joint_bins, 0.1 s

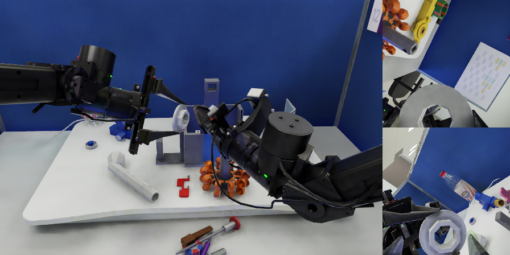R joints 51 73 30 53 20 51, 298 -31 208, 85 51 12, 38 -43 -82, 55. L joints -21 88 70 -16 49 -84, 330 18 192, 18 -92 -36, 46 -25 85, 60. Camera -209 29 465, 88 -6 -48, -7 -100 0

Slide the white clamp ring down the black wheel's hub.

128 128 128 128 128 128 161 128 131 132 128 132 126 54
